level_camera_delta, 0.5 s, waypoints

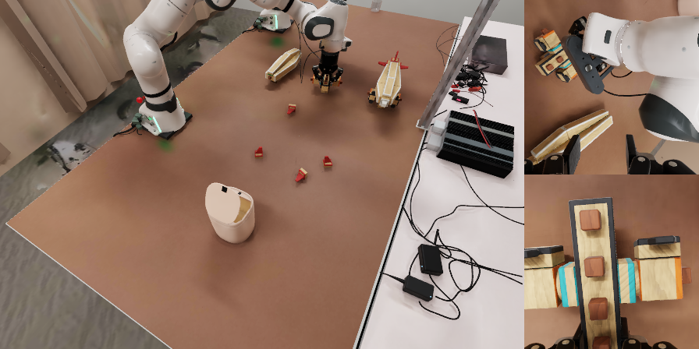R 268 794 1149, 0 100 -5, 96 -2 -28, 32. L 328 482 1341, -56 69 -46, -51 -72 -48, 45. Camera 848, -3 78 62, 100 3 0

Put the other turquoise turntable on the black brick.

R499504501500501500468 L500500500500500500499
